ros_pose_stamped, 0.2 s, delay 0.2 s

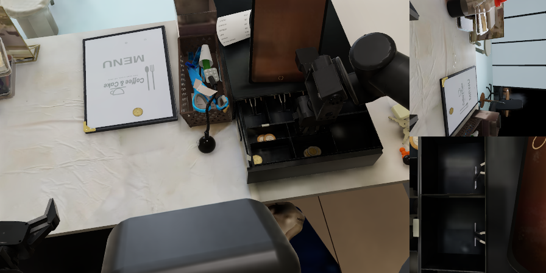R 446 -298 48, 1 0 -100, 1 -100 0, 22. L 338 317 146, 95 -15 -27, -15 -99 0, 107. Camera 7 -9 891, 48 -5 -88, -14 -99 -2
right_pose: {position: {x: 0.4462, y: -0.2981, z: 0.0480}, orientation: {x: 1.000, y: 0.004, z: 0.005, w: 0.001}}
right_gripper: {position: 0.0221}
left_pose: {position: {x: 0.3375, y: 0.3175, z: 0.1457}, orientation: {x: 0.794, y: -0.060, z: 0.604, w: 0.047}}
left_gripper: {position: 0.1066}

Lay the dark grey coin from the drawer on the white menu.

right_pose: {position: {x: 0.4443, y: -0.2971, z: 0.0460}, orientation: {x: 1.000, y: 0.003, z: 0.004, w: 0.001}}
right_gripper: {position: 0.0000}
left_pose: {position: {x: 0.3377, y: 0.3175, z: 0.1455}, orientation: {x: 0.794, y: -0.060, z: 0.603, w: 0.047}}
